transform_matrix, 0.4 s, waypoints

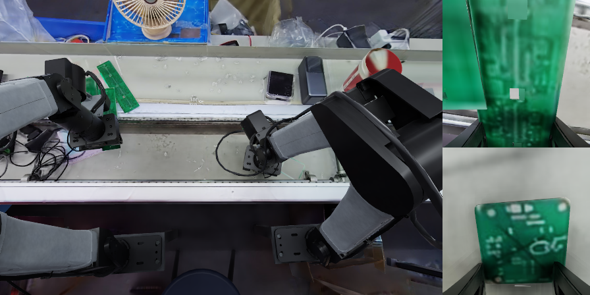R 216 -132 14, 6 0 -100, -25 -97 -1, 51. L 272 276 120, 2 0 -100, 16 -99 1, 46. Camera 65 10 684, 30 -5 -95, -5 -100 3
right matrix: 0.967 -0.247 0.059 0.216 -0.248 -0.969 -0.004 -0.132 0.058 -0.011 -0.998 0.014; gripper: 0.051
left matrix: 0.986 0.164 0.018 0.272 0.164 -0.986 -0.005 0.276 0.017 0.007 -1.000 0.120; gripper: 0.046

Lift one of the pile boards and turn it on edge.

right matrix: 0.958 -0.248 0.147 0.216 -0.246 -0.969 -0.031 -0.136 0.150 -0.007 -0.989 0.033; gripper: 0.074
left gripper: 0.037
